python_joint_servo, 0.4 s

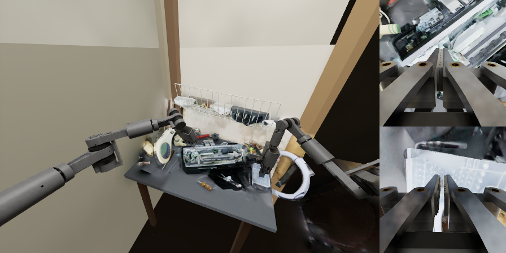R joints -58 62 89 -85 47 112 -54, 559 -409 64, 0 1 -100, 96 -27 0, 5. L joints 3 96 -30 -49 -60 67 -34, 695 -18 167, 41 -28 -87, -55 -84 1, 0. Torso joints 26. Base. Camera 53 -2 675, 87 1 -50, 0 -100 -1
right.servo_j([-1.015, 1.089, 1.561, -1.483, 0.819, 1.946, -0.950])
right.gripper.move(0.005)
left.servo_j([0.046, 1.668, -0.516, -0.849, -1.041, 1.178, -0.600])
left.gripper.move(0.000)
torso.move(0.026)
base.move(0.000, 0.000, 0.000)

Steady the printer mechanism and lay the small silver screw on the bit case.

right.servo_j([-1.022, 1.094, 1.558, -1.479, 0.814, 1.934, -0.953])
right.gripper.move(0.001)
